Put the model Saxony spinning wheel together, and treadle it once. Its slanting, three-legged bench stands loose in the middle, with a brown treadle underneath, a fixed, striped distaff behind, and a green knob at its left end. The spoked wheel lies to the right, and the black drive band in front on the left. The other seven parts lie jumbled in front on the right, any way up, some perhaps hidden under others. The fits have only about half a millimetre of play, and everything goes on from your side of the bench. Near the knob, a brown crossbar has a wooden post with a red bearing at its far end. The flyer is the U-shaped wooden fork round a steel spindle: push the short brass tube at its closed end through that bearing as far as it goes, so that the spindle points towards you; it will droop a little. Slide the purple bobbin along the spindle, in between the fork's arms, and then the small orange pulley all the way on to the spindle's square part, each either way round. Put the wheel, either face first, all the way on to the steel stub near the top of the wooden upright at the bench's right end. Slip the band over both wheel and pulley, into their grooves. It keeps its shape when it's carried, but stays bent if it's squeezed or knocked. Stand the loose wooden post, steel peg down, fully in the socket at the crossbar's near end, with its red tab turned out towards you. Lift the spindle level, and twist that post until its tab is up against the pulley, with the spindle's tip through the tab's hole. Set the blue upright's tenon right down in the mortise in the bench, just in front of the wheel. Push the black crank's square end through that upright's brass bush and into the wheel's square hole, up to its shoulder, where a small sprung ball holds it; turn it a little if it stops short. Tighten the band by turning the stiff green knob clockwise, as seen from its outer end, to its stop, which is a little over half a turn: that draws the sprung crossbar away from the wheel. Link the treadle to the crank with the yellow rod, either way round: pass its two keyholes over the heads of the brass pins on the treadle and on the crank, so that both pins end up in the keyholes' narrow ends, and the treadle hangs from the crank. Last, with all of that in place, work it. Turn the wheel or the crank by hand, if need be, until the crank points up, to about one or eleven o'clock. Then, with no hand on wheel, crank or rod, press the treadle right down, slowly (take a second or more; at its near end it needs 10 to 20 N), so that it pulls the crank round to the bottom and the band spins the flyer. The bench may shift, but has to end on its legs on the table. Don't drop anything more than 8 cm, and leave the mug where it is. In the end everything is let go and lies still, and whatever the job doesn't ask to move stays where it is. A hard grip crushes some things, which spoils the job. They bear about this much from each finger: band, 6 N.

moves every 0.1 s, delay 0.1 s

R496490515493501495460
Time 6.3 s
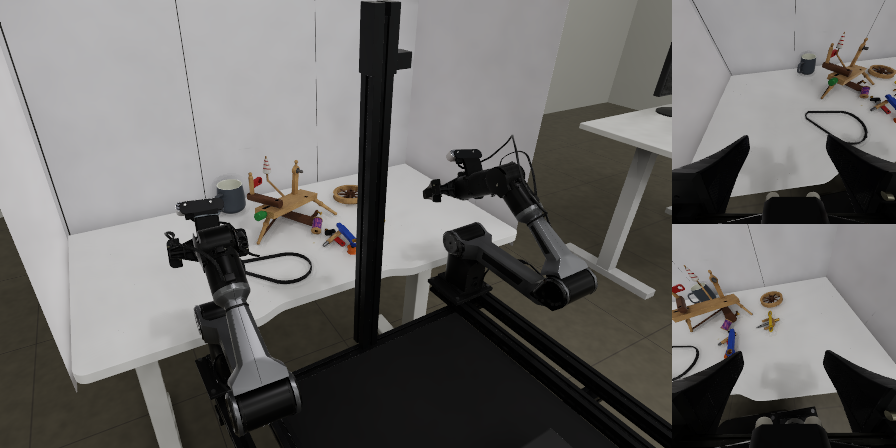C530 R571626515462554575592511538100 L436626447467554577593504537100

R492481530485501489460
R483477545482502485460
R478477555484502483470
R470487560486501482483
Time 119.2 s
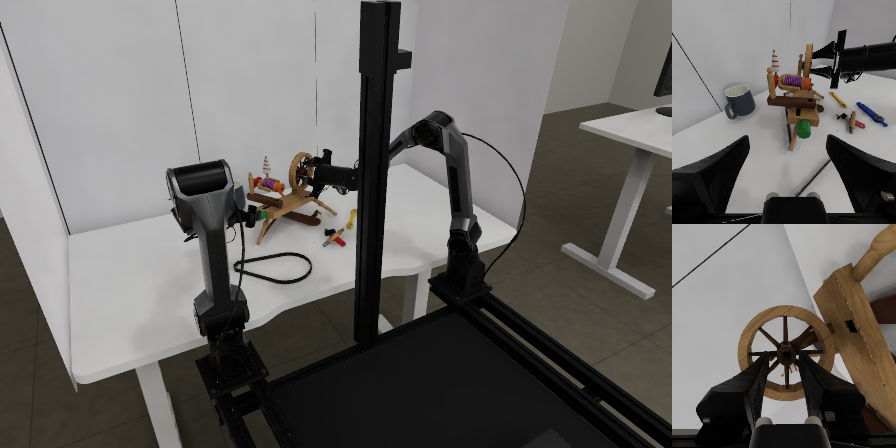C530 R477634566429518568471581448035 L441638511528541587595501469100

R501502499
R501502499
hold
hold
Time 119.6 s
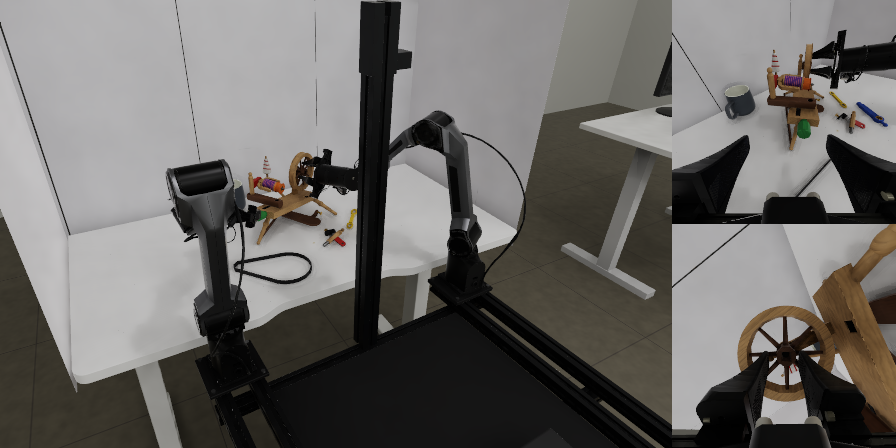C530 R477634566428518567471580448035 L441638511528541587595501469100

hold
hold
hold
hold
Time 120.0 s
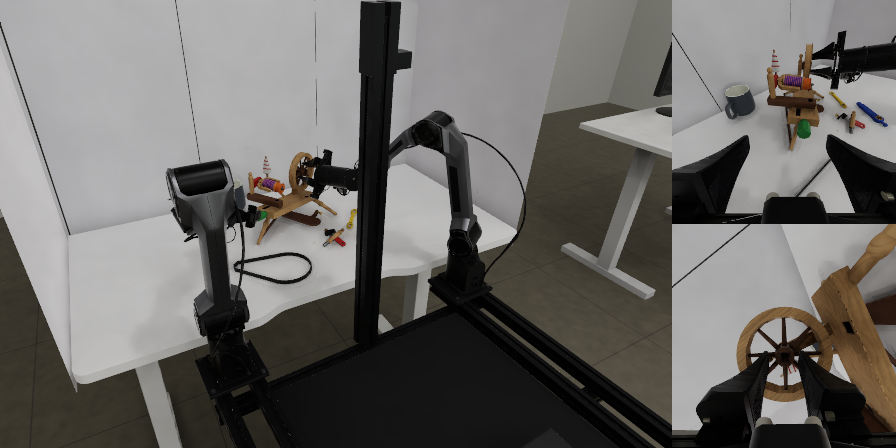C530 R477634566428519567472580448035 L441638511528541587595501469100

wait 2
R508497490501500498500 L476495501502491506500
R516495480502499497500 L453491502503482511500
R516498474506496490500 L434488498503475515500
R511500472509494485500 L428487494503472516500
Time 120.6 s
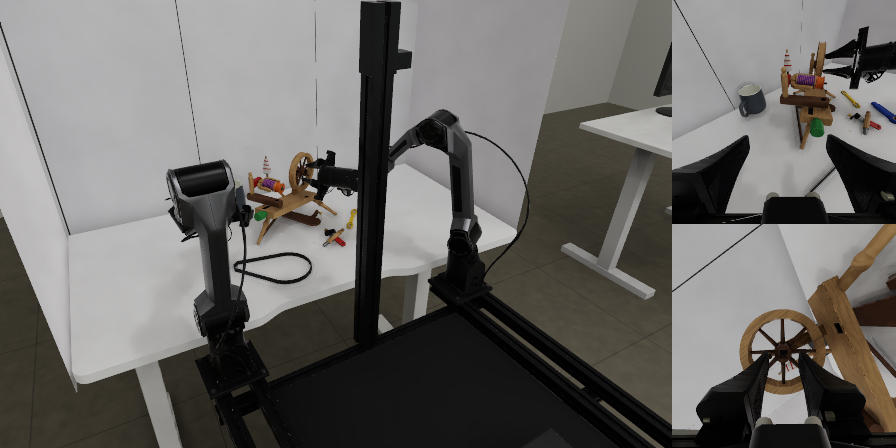C530 R481634563429520567475582448035 L433637512516541590598507479100

R503505473514490477478 L428487487501472515500
R497510474517487472478 L430488482499472514500
R493512474520483469488 L433489474497473513500
R492513473521480467500 L435490468495473512500
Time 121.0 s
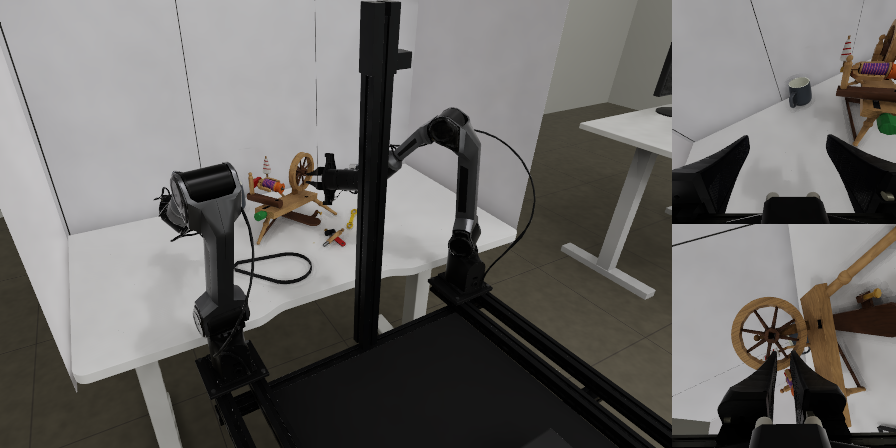C530 R482636555427528562502592460014 L410634507481541589597523510100

R491513472522478468500 L439493461493473510500
R490512471523477468500 L442495456491473508500
R489511472523475470500 L449498449489473505500
R488509473523473472500 L454501444488474503500
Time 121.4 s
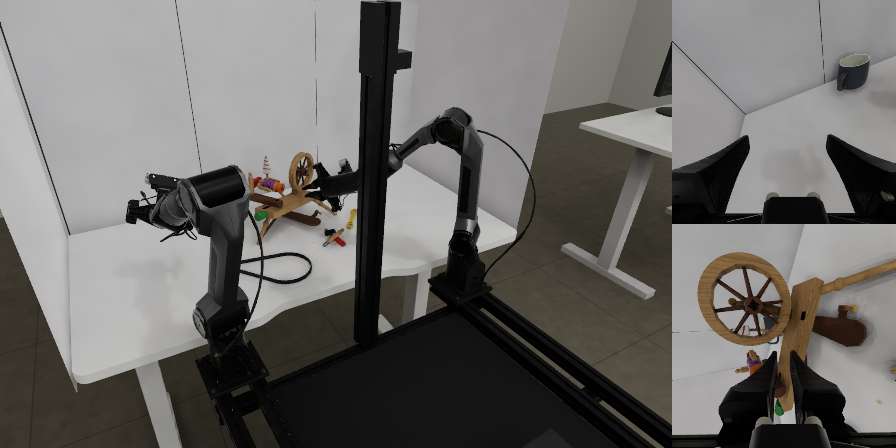C530 R481642546425543551543589487014 L390633495452545575587535535100

R487509474522472474500 L463505436486474498500
R486508473523470475500 L470509431485474495500
R486508472523468476500 L484513430485477490500
R489505480516477484500 L496511449489486490500
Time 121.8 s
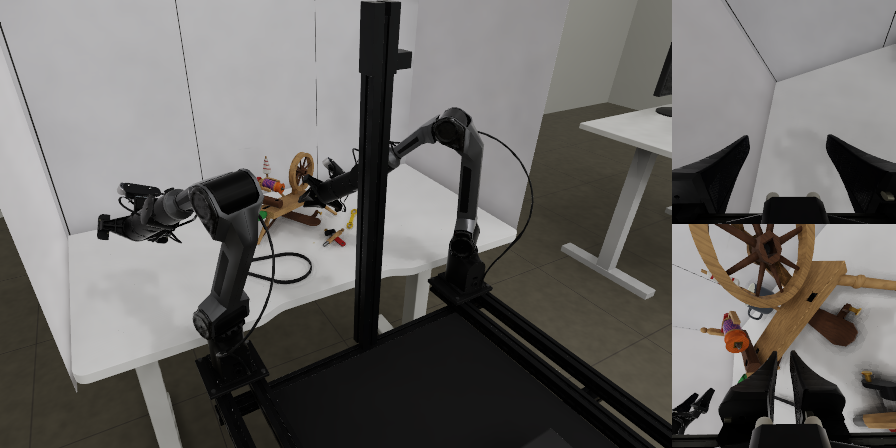C530 R478646538426555539565572523014 L378636474434556550574541553100

R489507480516477484500 L508514448489488485500
R489510478517473483500 L527514456493493478500
R487512474519468481500 L542515459496496472500
R488513473519465481500 L558503487506509472500
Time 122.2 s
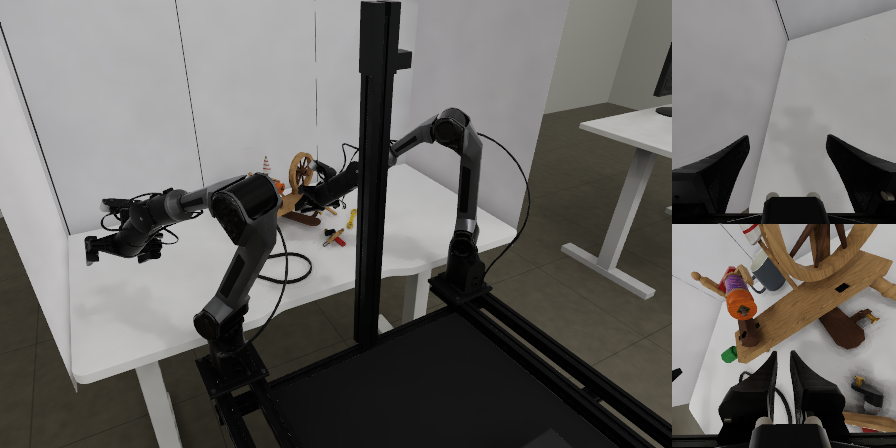C530 R476648533427561530567556548014 L380640458437570533572536559100

R488514473519464483500 L565490510515518476500
R487515473517463485500 L564468533525528487500
R486515472515463487500 L560452544530533496500
R486515472514463488500 L539460535523524501500
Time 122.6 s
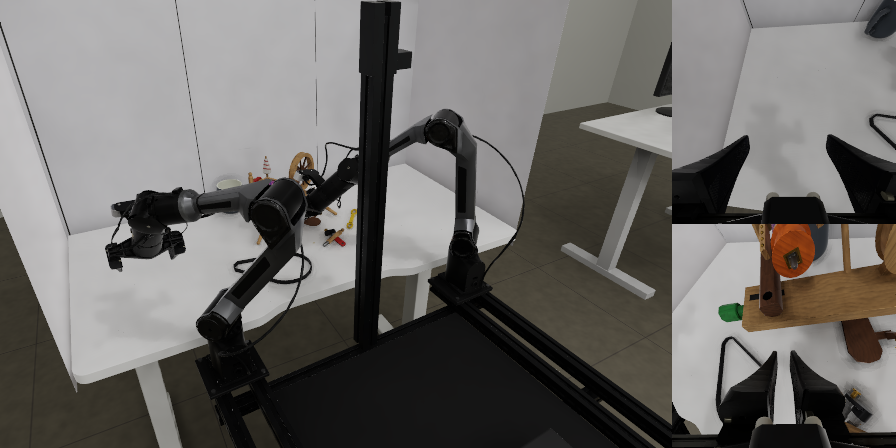C530 R473653525432572514547528584014 L400638457466578553587505549100

R487515472514462490500 L521475520513514502500
R487514472513461492500 L508490508505505501500
R488513471512460494500 L504496503
R488511470510459496500 L503497502
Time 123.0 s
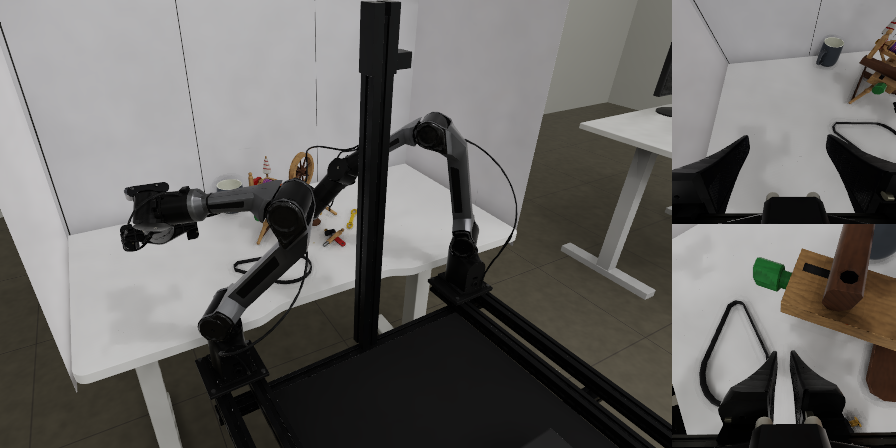C530 R471658518438578500515512598014 L407630464475568568594500535100

R489509469510459498500 L503497502
R491505477506472499500 L502497501
R494502485502485500500 L502498501
R495499491499495501500
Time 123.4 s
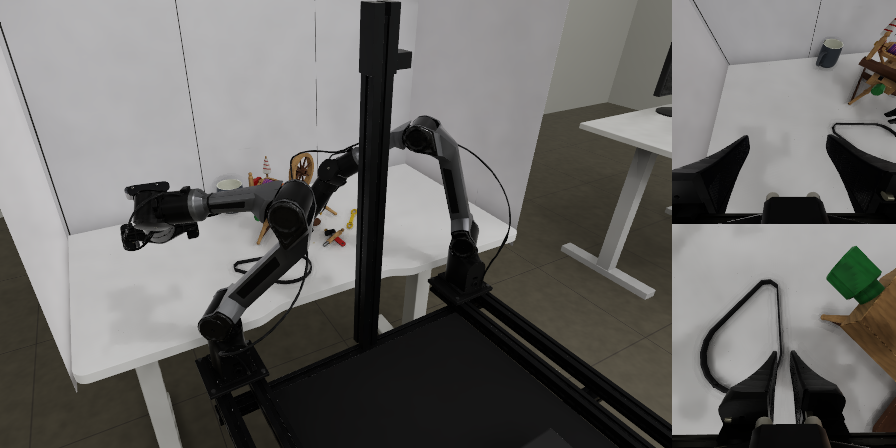C530 R469662511445582483472501596014 L407630464474568569594500535100

R495498493499497501500
R495498494
R496498494
R496499495
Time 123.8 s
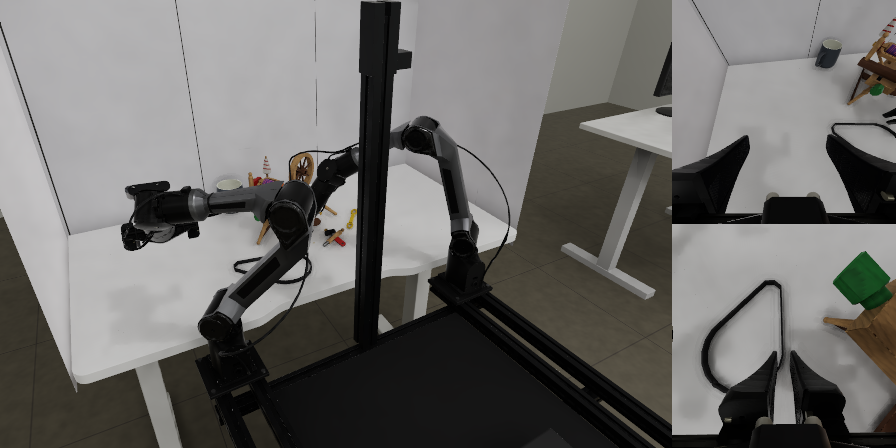C530 R468662510445582482470500595014 L407629464475568569594500535100

R498499496
R499500498
hold
hold
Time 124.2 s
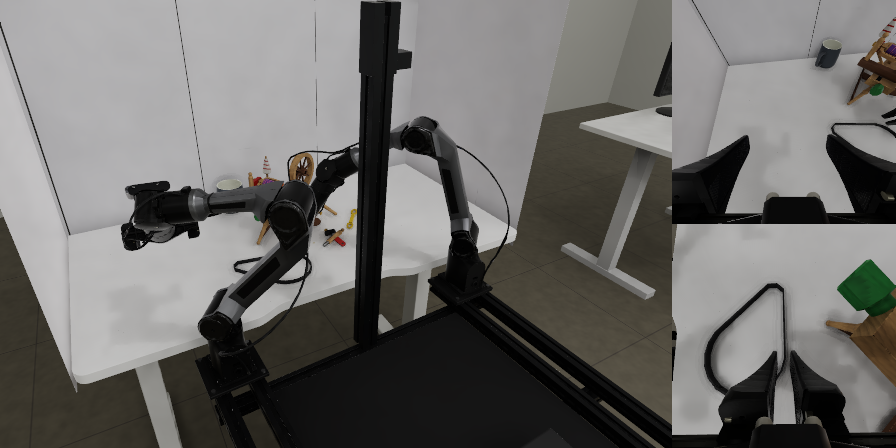C530 R467662509445581481469501595014 L407629464475568569594500535100

hold
R497507500
R495512500
R494515500
R495511500
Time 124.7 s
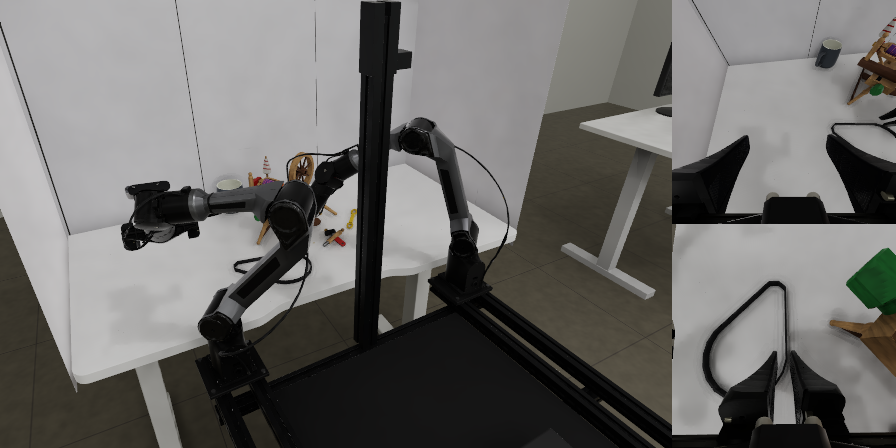C530 R467663508446581480468502595014 L407629464475568569594500535100

R494508502
R495507503
R495507503
R495508502
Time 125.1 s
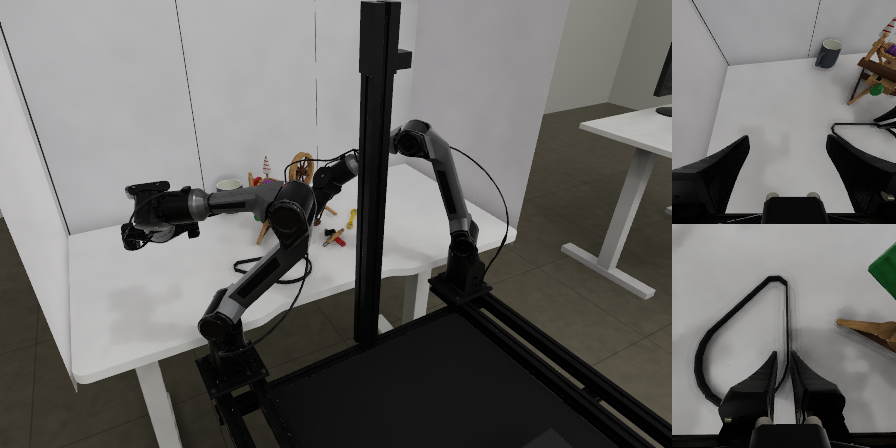C530 R466667508446582479468503595014 L407629464475568569594500535100

R495508502
R496507502
R497504503
R498501503
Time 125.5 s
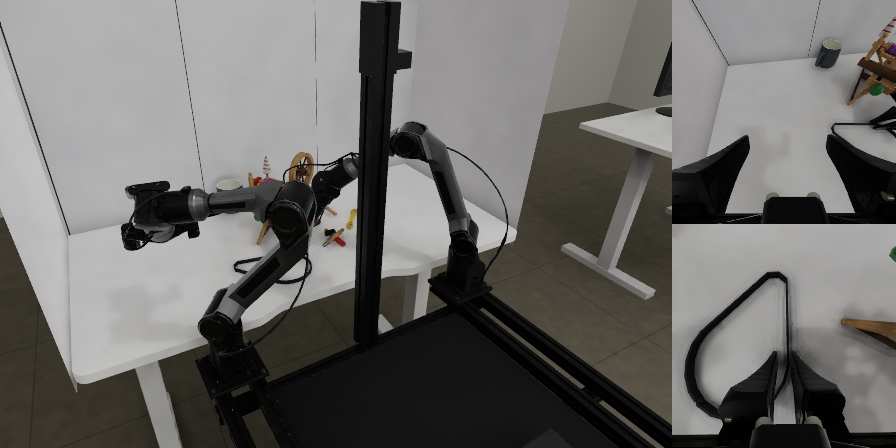C530 R465670507446582479468503595014 L407629464475568569594500535100

R499500503
R499499503
R499500502
hold
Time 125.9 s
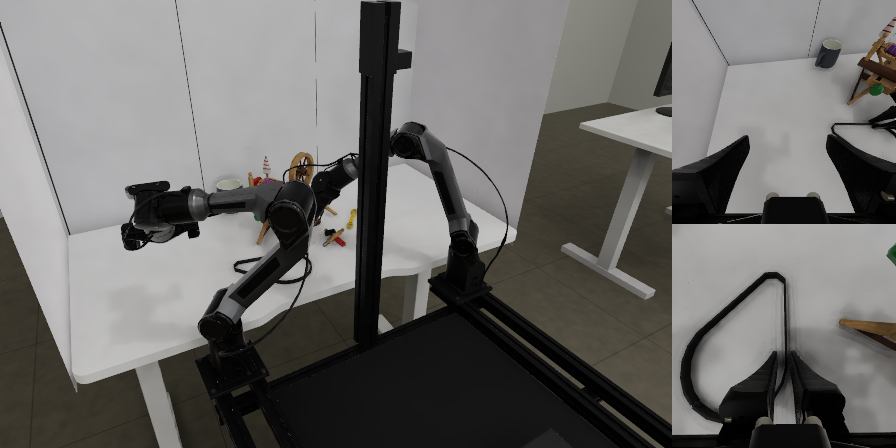C530 R465670508445581480468502595014 L407629464475568569594500535100

hold
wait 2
R501500498
R502500496
R502500494
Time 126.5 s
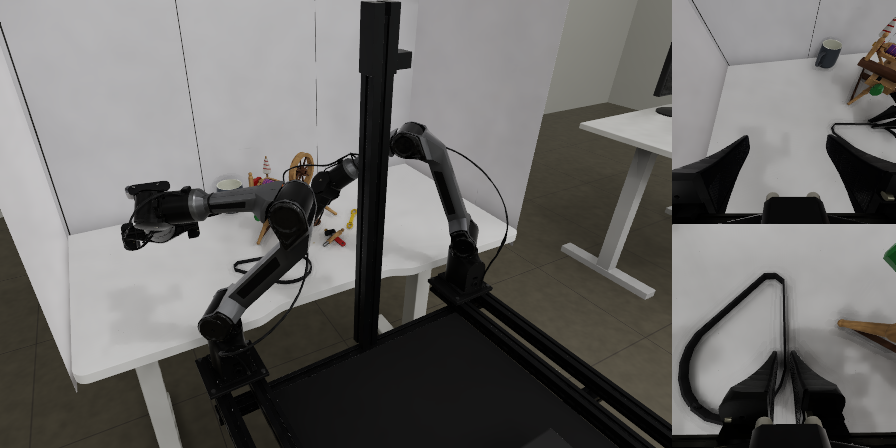C530 R464670508445581481468501595014 L407629464475568569594500535100

R503500493500501499500
R502499491
R502498491
R501498490501500499500
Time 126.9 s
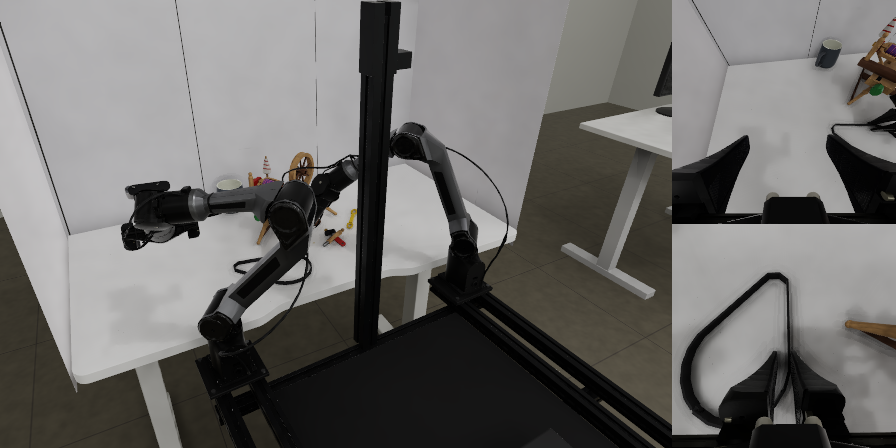C530 R464671505445581481469502595014 L407629464475568569594500535100

R500497490
R500497490
R499497490501500499500
R499497490
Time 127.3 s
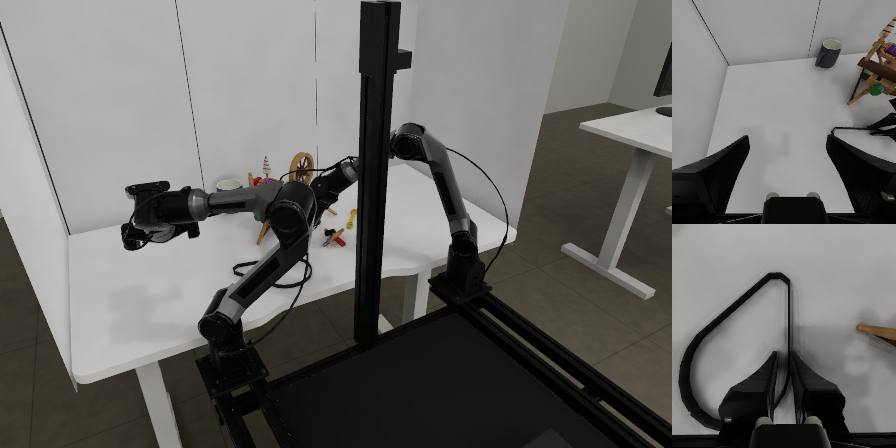C530 R464671502446582481469502595014 L407629464475568569594500535100

R498497490501500498500
R497497490
R496497490
R494497492500500498500
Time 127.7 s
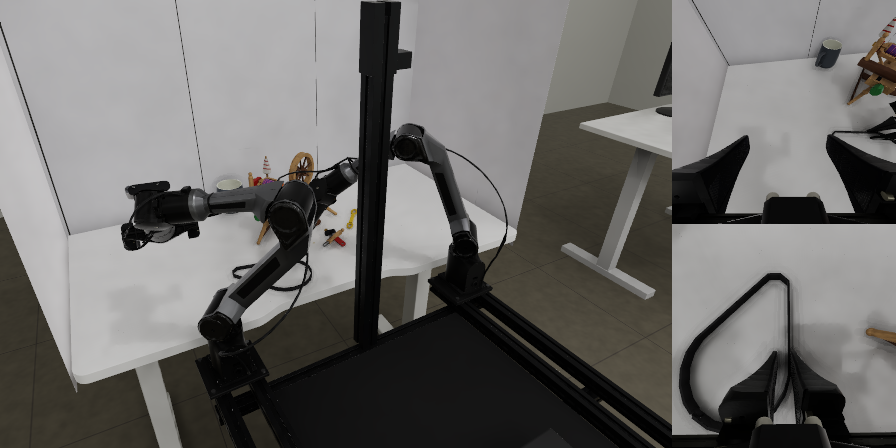C530 R463671499448583482469501595014 L407629464475568569594500535100

R492498494
R491499495501500497500
R491501495501499496500
R491501496501499496500
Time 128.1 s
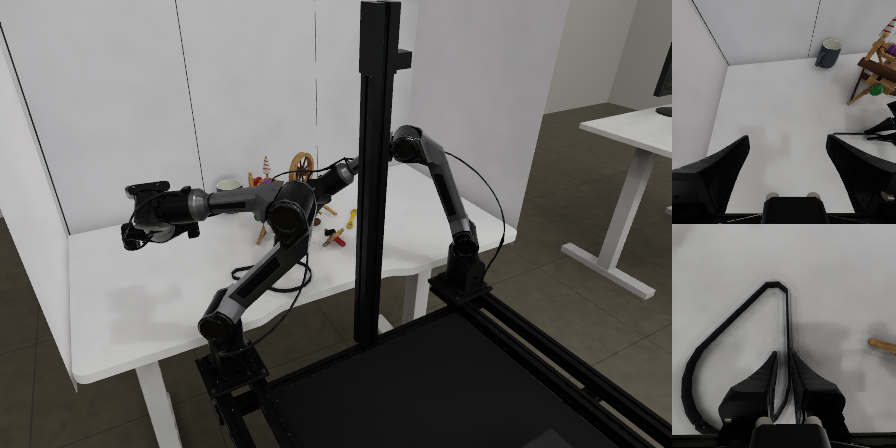C530 R460670497448584483470501595014 L407629464475568569594500535100

R491501497501499496500
R491501498501500497505
R491501499501500497505
R492501499
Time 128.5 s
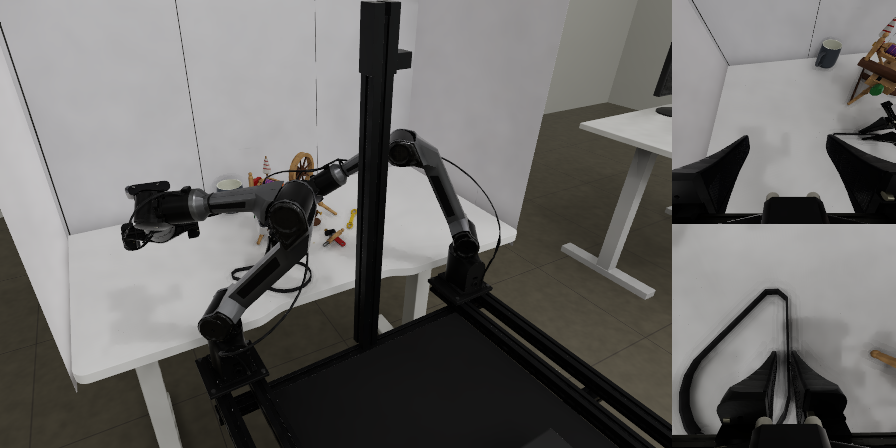C530 R457670496450585483469501595017 L407629464475568569594500535100

R492501500
R494501500500500497500
R494501501
R494501501
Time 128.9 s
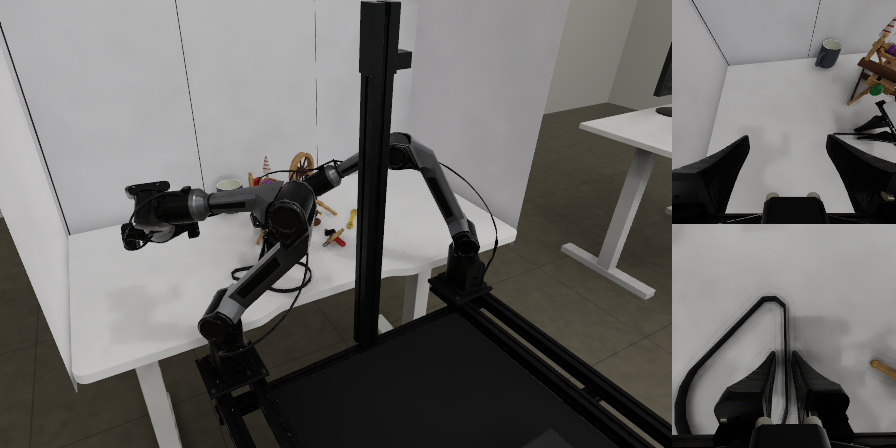C530 R454670495452586484469501595018 L407629464475568569594500535100

R495501501
R497500500
hold
hold
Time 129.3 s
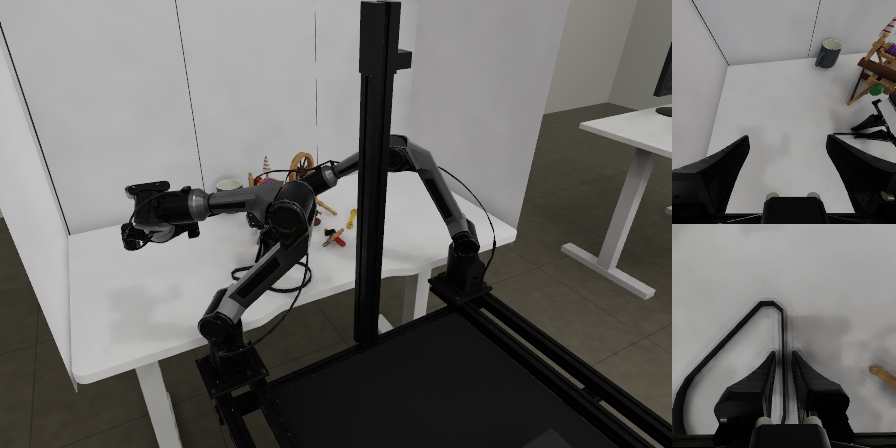C530 R452670495452586483469501595018 L407629464475568569594500535100

hold
hold
R501501501501500498487
R501501501501500499487
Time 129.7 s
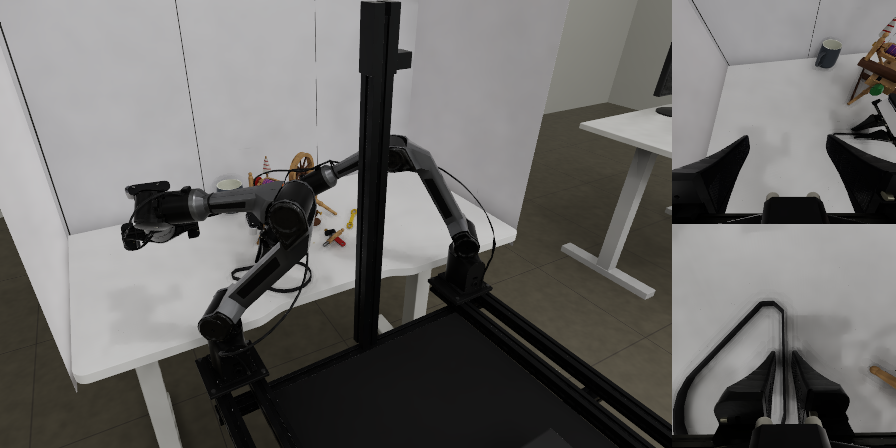C530 R452670495453587484469501595014 L407629464475568569594500535100

R500500500501500499495
hold
hold
hold
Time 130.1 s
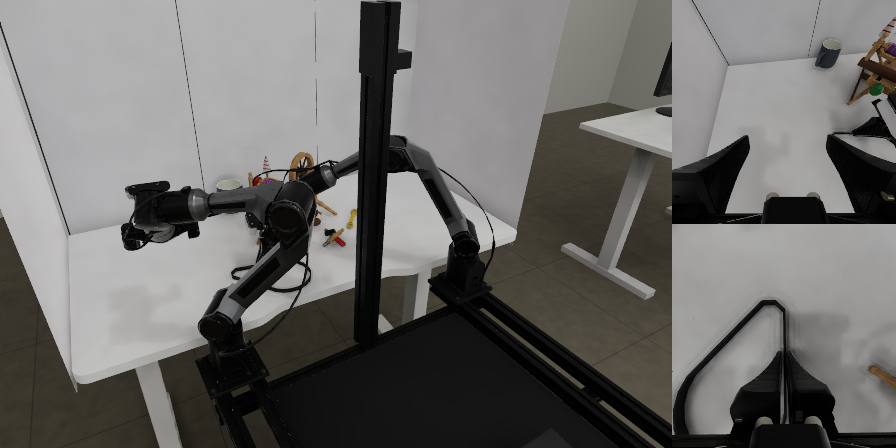C530 R452670496454587484469501595003 L407629464475568569594500535100

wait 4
R503491503
R506482506
R514474516505500502500
R519466526509500505500
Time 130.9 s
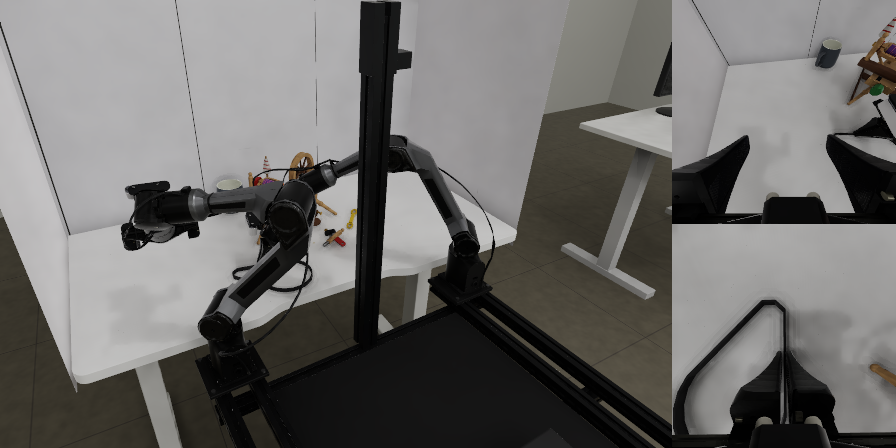C530 R453669495455588484468501595003 L407629464475568569594500535100

R529465539516501507500
R536469548520500508500
R545471552525498509500
R550472552527497510500
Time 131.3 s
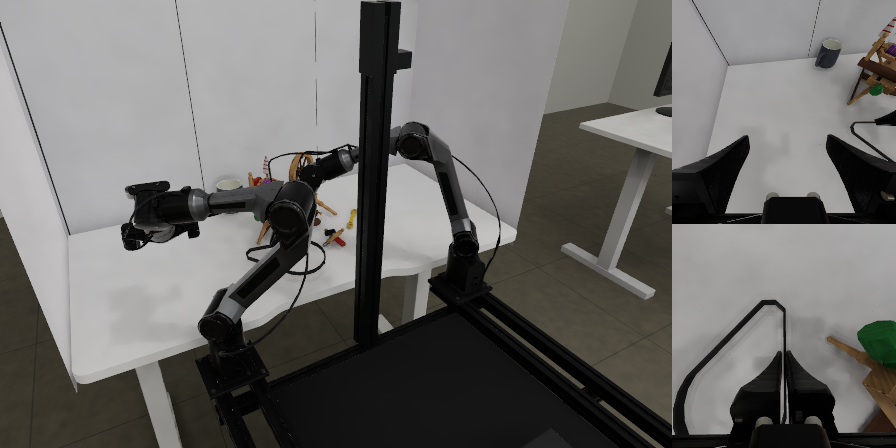C530 R463659506451587498467484593003 L407629464475568569594500535100

R553472548530493511500 L483519485489490499500
R553471543531490512500 L466539470478479498500
R545469537533487513500 L447540465474473506500
R537466533534484514500 L435534466475472513500
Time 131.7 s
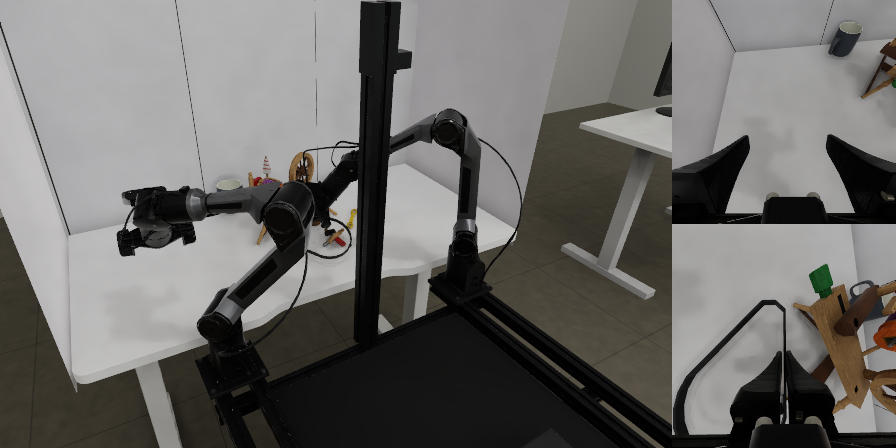C530 R478652519443581517464458583003 L405633461471573561591502541100

R523462527535482515500 L435514490484481523500
R513459522535480516500 L439499511493490529500
R502457518535478516500 L457486542504503530500
R496456515535477515500 L473479562512512527500
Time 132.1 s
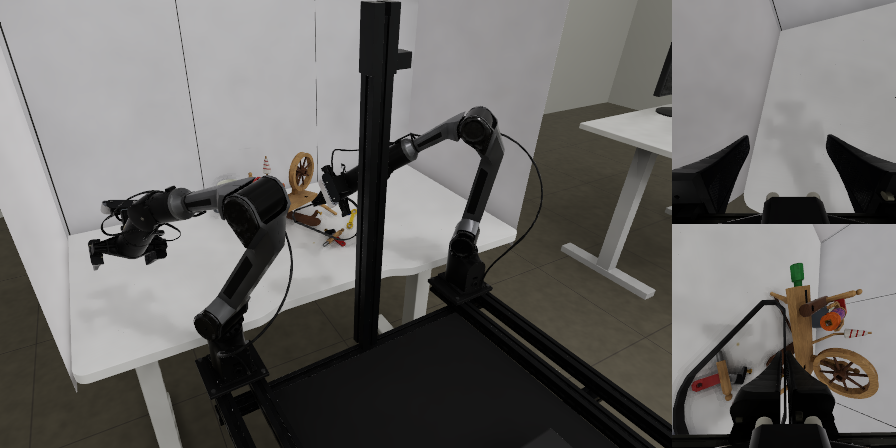C530 R488641530426560531459423550003 L383640457441574534575532558100

R489458513534476514500 L497479574516520520500
R485461512534475513500 L513482577518524514500
R483469515532474512500 L528488572517526508500
R480475518530473511500 L537493566515527503500
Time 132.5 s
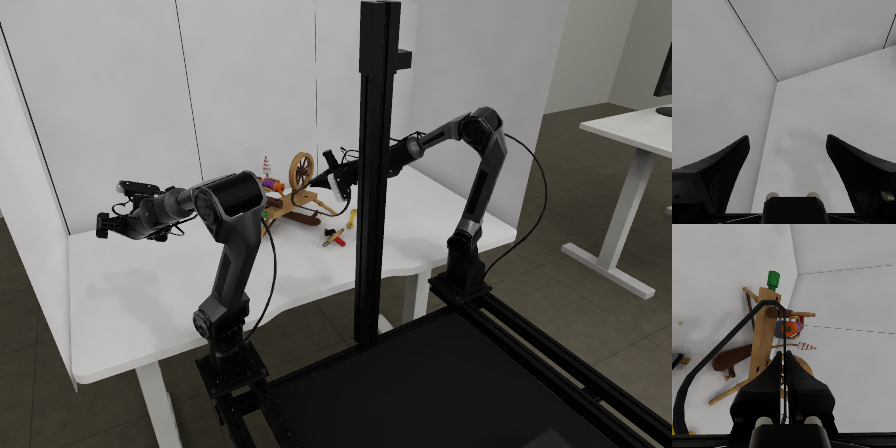C530 R484628536411537527464407508003 L380633479436552556576540550100

R482485518525475509500 L548497559513528498500
R485492517522476507500 L556501555512529495500
R485499515516482505500 L562504548510530492500
R485503513511487504500 L565507542508530490500
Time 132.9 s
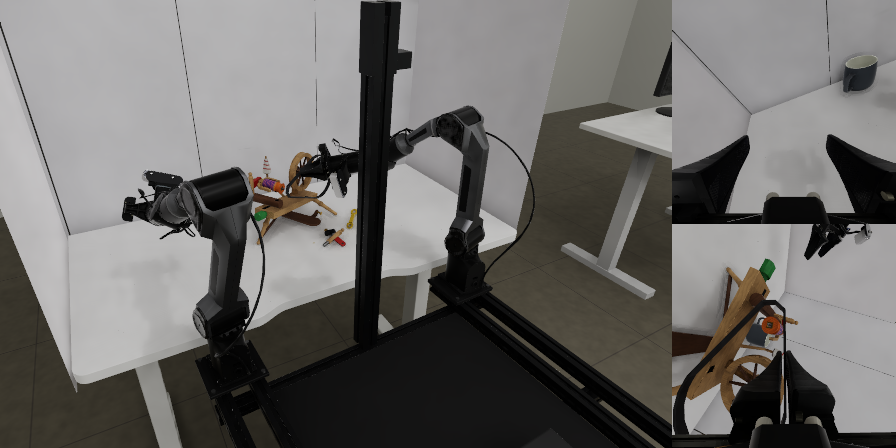C530 R477625543403524509475407474003 L393631497455542579588535532100

R490502508505493503500 L570510534506530488500
R496499504502496502500 L574512529504530487500
R500497501 L577514520501530485500
R501496500 L578515514499530484500
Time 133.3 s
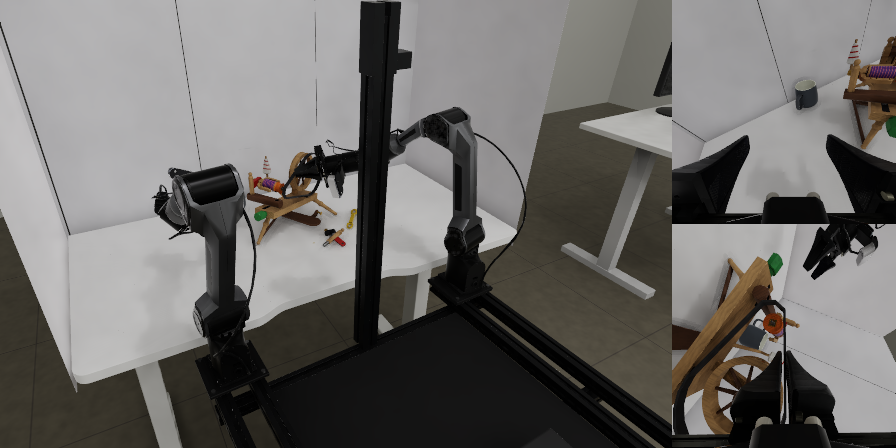C530 R474626546402522503478408466003 L413632509485538591597523506100

R501497500 L579517505496530483500
R501497501 L579518499495529482500
R501497501 L556515496495521487500
R501498501 L533510496497512492500
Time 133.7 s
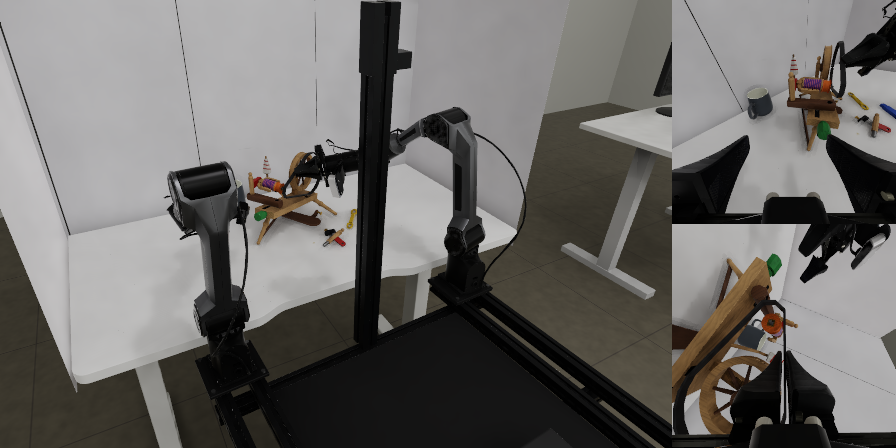C530 R474626546402521502479408465003 L433635512515539591597509480100

L515507496498506496500
L510506497498503497500
L509506497498503498500
L508506497498503498500
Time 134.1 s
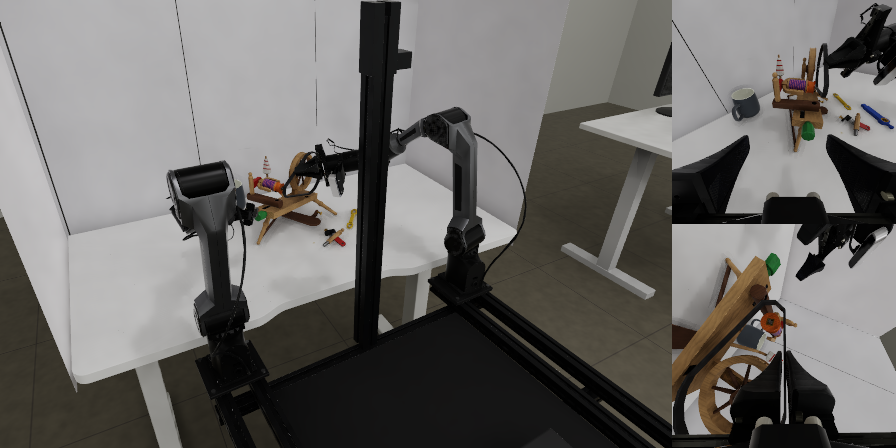C530 R474626546402521502480408466003 L439636511525540588596503472100

L507505498498502498500
L505503499
L503502499
hold
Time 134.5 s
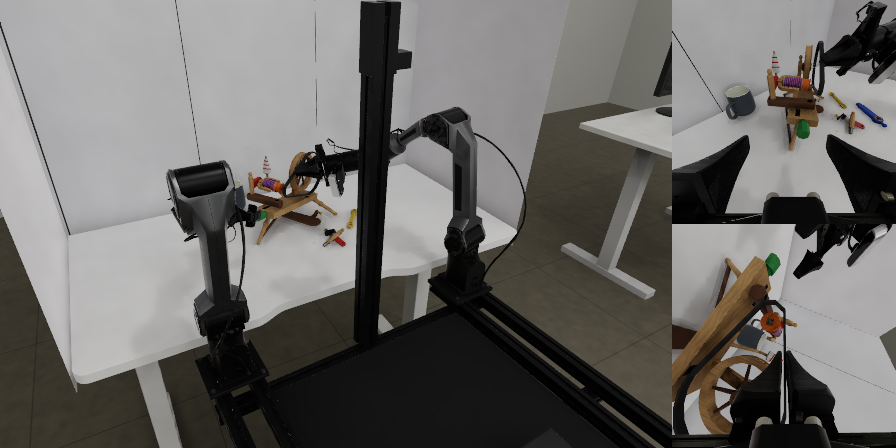C530 R474626546402521502480408466003 L441637511527541587595501470100

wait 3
R497501501
R495501502
R494501503
R494501503501500500500
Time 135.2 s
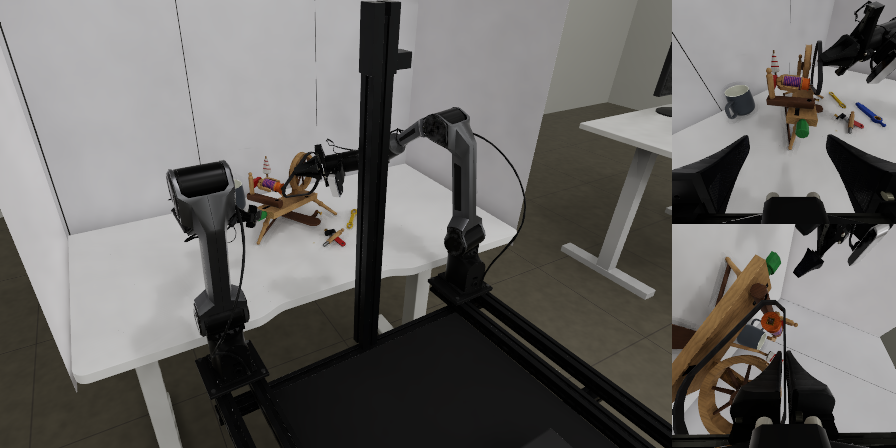C530 R474626546402521502480408466003 L441638511527541587595501470100

R494500503
R494500502
R495500501
R497501500
